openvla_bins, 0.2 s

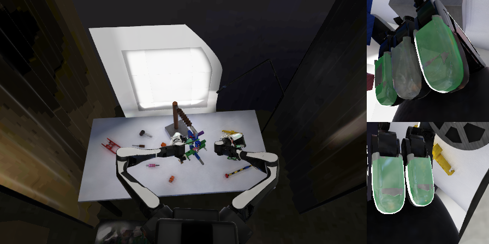R 347 189 1361, 0 57 82, -53 70 -49, 64, tips 42 120 77, 48 31 83, 24 79 11, 36 79 -5, 51 78 -21. L 46 124 1330, 78 -13 61, -62 -18 76, 20, tips 22 -97 66, 22 -49 70, 16 -78 7, 32 -76 -5, 50 -74 -17. Camera 1306, 0 -56 -83

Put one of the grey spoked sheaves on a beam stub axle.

125 125 121 135 121 143 114 128 128 128 128 128 128 128 128 128 128 128 128 128 128 128 128 128 128 128 128 128 11 128 128 128 128 128 128 128 128 128 128 128 128 128 128 128
